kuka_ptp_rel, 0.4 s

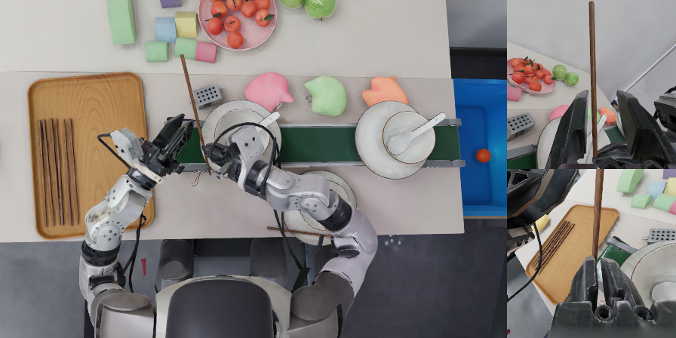R joints -45 -41 27 -26 101 46 -28, 284 29 199, 47 77 -44, 62 -64 -46, 4. L joints -16 29 5 -35 -86 35 15, 323 68 262, 82 -57 5, -47 -62 63, 26. Camera 162 1 934, 12 -8 -99, 0 -100 8

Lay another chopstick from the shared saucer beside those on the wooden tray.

R: PTP_REL {A1 0.41, A2 0.22, A3 -0.25, A4 -0.15, A5 -0.19, A6 0.06, A7 0.00}
R: GRIP(0.0)
L: PTP_REL {A1 -0.87, A2 -0.31, A3 -0.59, A4 0.74, A5 0.48, A6 -0.11, A7 0.13}
L: GRIP(25.9)
